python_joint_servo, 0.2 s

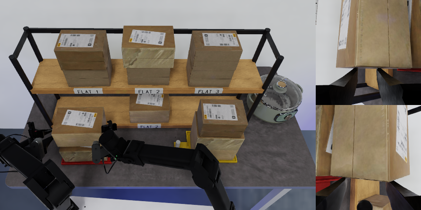R joints 70 115 91 -9 30 -55, 289 190 177, 70 51 -51, 58 2 81, 59. L joints 56 72 55 -57 68 150, 272 401 201, 79 -45 -42, -48 -3 -87, 28. Camera -246 -16 1084, 61 -1 -79, 2 -100 2
right.servo_j([1.215, 2.005, 1.596, -0.159, 0.516, -0.968])
right.gripper.move(0.059)
left.servo_j([0.977, 1.259, 0.961, -0.991, 1.180, 2.615])
left.gripper.move(0.028)

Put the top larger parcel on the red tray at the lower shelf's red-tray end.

right.servo_j([1.190, 2.054, 1.712, -0.148, 0.376, -0.997])
right.gripper.move(0.060)
left.servo_j([0.852, 1.316, 1.013, -0.869, 1.260, 2.441])
